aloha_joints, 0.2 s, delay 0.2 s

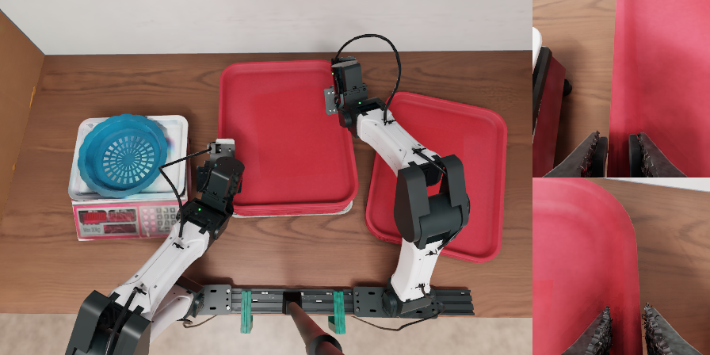R joints 17 119 87 -16 16 3, 539 -140 118, 69 -8 -72, 5 -98 17, 16. L joints -27 70 33 -6 -27 -10, 329 181 143, 79 14 -60, 3 -98 -19, 13. Camera 32 45 916, 31 2 -95, 1 -100 -2
[-0.469, 1.227, 0.581, -0.099, -0.472, -0.170, 0.14, 0.292, 2.081, 1.520, -0.274, 0.273, 0.058, 0.18]

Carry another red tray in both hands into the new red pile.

[-0.670, 1.269, 0.727, -0.182, -0.614, -0.271, 0.00, 0.173, 1.894, 1.418, -0.261, 0.230, -0.022, 0.00]
